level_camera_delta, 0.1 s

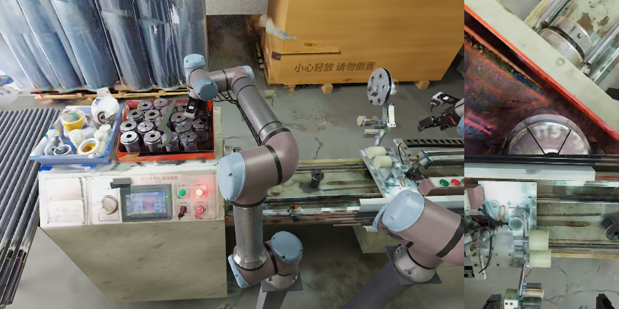R 800 705 838, -2 88 48, -100 1 -6, 87. L -136 768 924, 0 100 0, 67 0 -74, 76. Camera 1288, 0 71 70, 100 0 0

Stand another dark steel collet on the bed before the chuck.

L500500500500500500460
